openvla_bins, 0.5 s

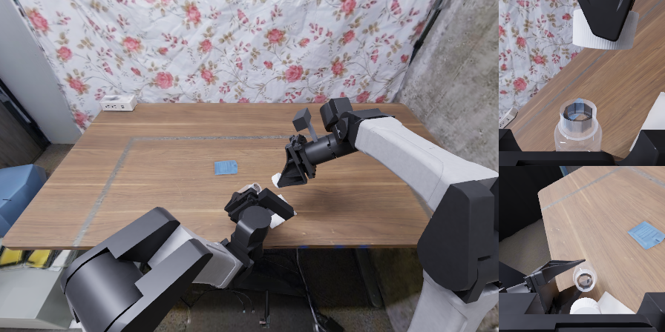R 87 39 601, -83 32 45, 30 -43 85, 33. L -26 96 669, 2 -60 80, 72 56 40, 42. Camera 627, 1 -69 -73

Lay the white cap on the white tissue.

130 137 137 117 175 125 0 74 113 139 130 152 98 0
